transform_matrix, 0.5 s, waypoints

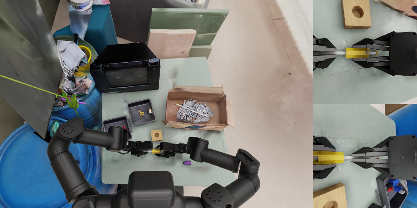R 289 -35 20, 0 72 -69, 100 0 0, 26. L 288 39 31, 1 -49 -87, -100 -1 0, 8. Camera 76 -7 1314, 38 -1 -92, 2 -100 2
right matrix: -0.005 1.000 -0.002 0.289 0.691 0.005 0.723 -0.035 0.723 0.002 -0.691 0.020; gripper: 0.026
left matrix: 0.003 -1.000 0.007 0.288 -0.874 -0.006 -0.487 0.039 0.487 -0.005 -0.874 0.031; gripper: 0.008

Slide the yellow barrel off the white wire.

right gripper: 0.000
left matrix: 0.005 -1.000 0.004 0.288 -0.874 -0.006 -0.486 0.024 0.486 -0.001 -0.874 0.029; gripper: 0.000
